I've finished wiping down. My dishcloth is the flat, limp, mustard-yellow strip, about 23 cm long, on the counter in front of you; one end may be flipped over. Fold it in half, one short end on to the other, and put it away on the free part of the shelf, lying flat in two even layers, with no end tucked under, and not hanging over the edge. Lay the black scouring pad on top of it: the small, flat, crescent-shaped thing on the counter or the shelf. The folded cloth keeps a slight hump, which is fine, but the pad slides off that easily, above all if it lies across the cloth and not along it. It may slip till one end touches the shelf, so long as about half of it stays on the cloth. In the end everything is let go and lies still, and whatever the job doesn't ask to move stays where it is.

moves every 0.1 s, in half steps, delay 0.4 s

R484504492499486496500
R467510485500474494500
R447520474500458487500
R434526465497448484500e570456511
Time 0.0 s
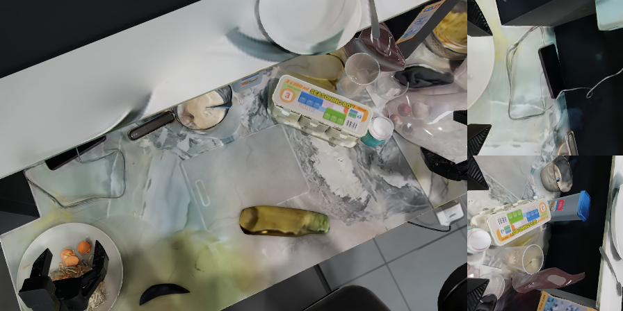C576 R599694317442557558571500571103e612674201 L409727261485558580599502517103e476681147

R427526461497444482500e578452524
R430530458496442482500
R427528459497442482500
R428526463499442483500
R426526463497442484500
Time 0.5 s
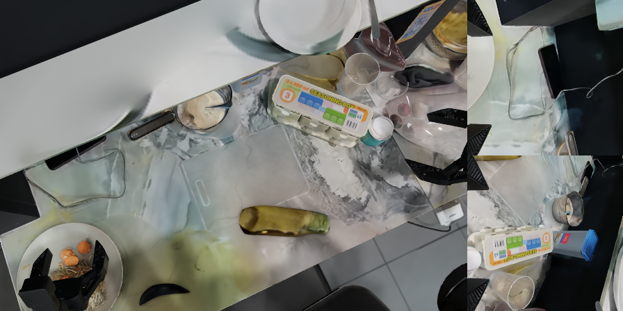C576 R587697311432563538544494589103e621669204 L409727261485558580599502517103e476681147

R427524465499442485500
R427522465499442483500
R427522465499442483500e536462615
R427520467499440483500e529454630
R431522467499440483500
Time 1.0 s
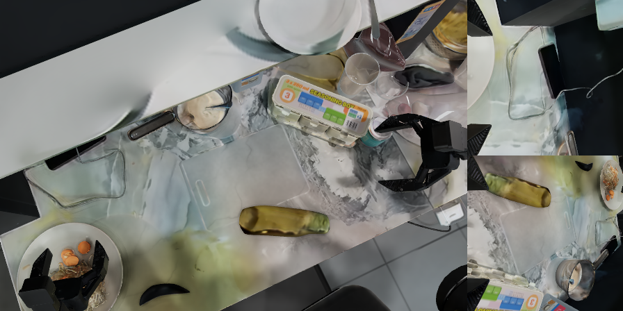C576 R571703302432573504499493600103e633663216 L409727261485558580599502517103e476681147

R432522469501440485500
R434522472501440484500
R436524477501442484500e437506620
R433520480501442485500e415530603
R427528478502450488490
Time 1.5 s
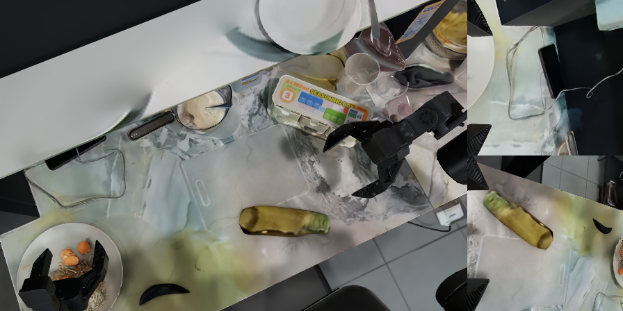C576 R551710292452582469444499583103e638655247 L409727261485558580599502517103e476681147

R412532473503458492490
R409542463501462492477
R407550463501464492481e389530549
R410558461498464493471e387516549
R417560470501464490479
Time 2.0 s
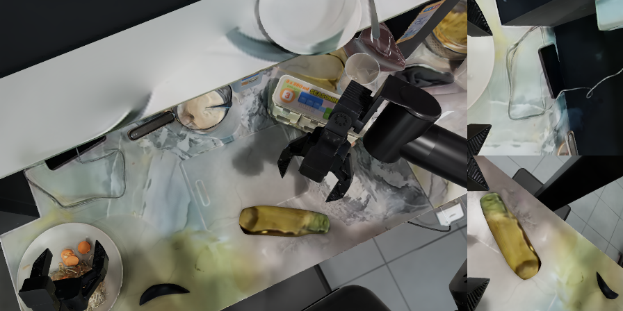C576 R536717284484587453413510548100e620660272 L409727261485558580599502517103e476681147

R425556471501468490475
R432550471500472494483
R453536482499480496485e424486525
R468524489499486496492e446476529
R487512506504492495495
